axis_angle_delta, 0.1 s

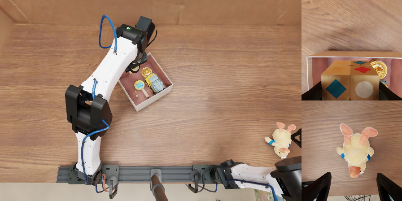R 128 -531 148, 16 0 -99, -10 -100 -1, 62. L 442 106 135, 24 18 -95, 54 -84 -2, 50. Camera 63 35 791, 31 -2 -95, 0 -100 2

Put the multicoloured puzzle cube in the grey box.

right position: 0.5 -0.1 -0.7; rotation: 0.57 -0.44 0.69 0.7; gripper: 9.3
left position: -0.4 -0.1 -0.4; rotation: -0.24 0.50 0.83 0.4; gripper: 3.3
